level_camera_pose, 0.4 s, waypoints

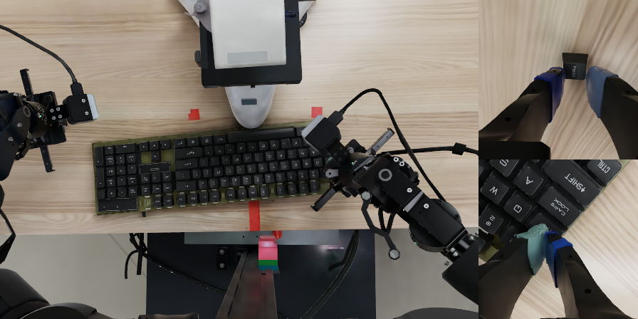R 127 814 52, -17 96 20, 71 -2 71, 0. L -354 831 126, -3 99 11, 22 12 -97, 16. Camera 853, -4 100 7, 100 4 0
R532703263483596520571498571000 L412708281497599511522512403016

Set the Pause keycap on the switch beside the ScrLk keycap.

L419699274499599515523514404011
